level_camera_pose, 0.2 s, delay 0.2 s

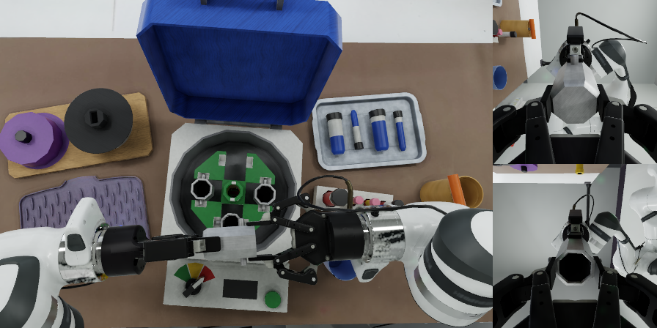R 21 507 -42, -100 1 -6, 6 0 -100, 49. L -38 507 -45, 100 0 7, 0 -100 1, 49. Camera 851, 2 99 16, 100 -2 0
R505627240400501494506500400049 L490627239600500507500400501049

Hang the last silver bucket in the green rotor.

R506627239400501494506500400008 L490627239600500507500400501009
